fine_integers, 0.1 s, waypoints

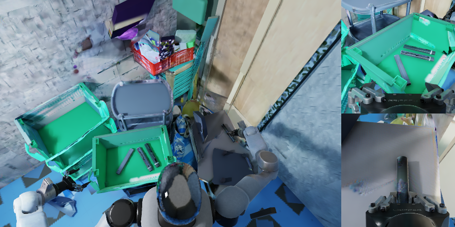R 630 -489 19, 46 20 -87, 41 -91 1, 26. L 230 495 302, 57 -51 -64, -67 -75 0, 103. Camera -104 39 1430, 55 -3 -83, -3 -100 2
62953,-48875,1868,-28757,-6156,-7735,2620,22970,49512,30211,24316,-9289,11383,10340

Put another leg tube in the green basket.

62951,-48902,1866,-28783,-6018,-7740,0,22961,49529,30155,24322,-9289,11362,10340
